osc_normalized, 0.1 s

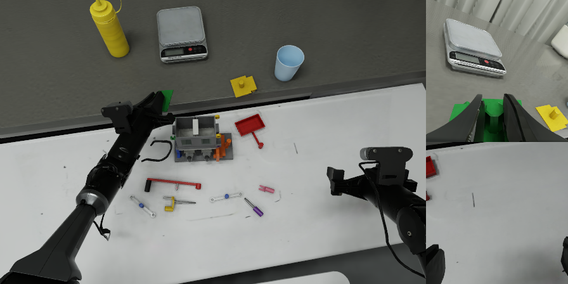R 287 -335 200, 60 -9 -80, -14 -99 0, 98. L 539 88 206, 88 -44 -19, -33 -84 42, 14. Camera 161 1 794, 38 -5 -92, -14 -99 0

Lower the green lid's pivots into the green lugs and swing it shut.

[0.000, 0.000, 0.000, 0.000, 0.000, 0.000, -0.99, -0.040, -0.017, 0.027, -0.060, 0.033, 0.052, 1.00]
